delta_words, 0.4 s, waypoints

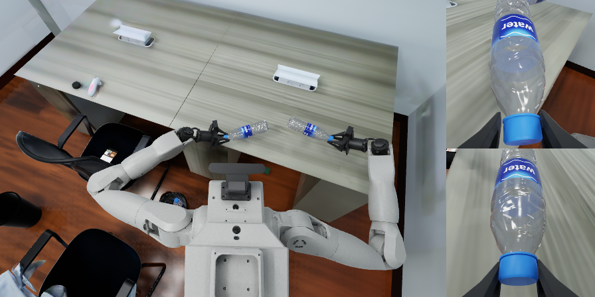R 523 1027 599, -76 44 48, 50 -8 87, 31. L 2 1043 625, 93 33 12, 16 -10 -98, 36. Camera 1142, -1 88 47, 100 2 0

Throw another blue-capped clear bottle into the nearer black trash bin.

R left 53 down 2 near 13 tipaway 1 ccw 1 close 31 L left 56 down 19 near 14 tipaway 1 cw 7 close 36
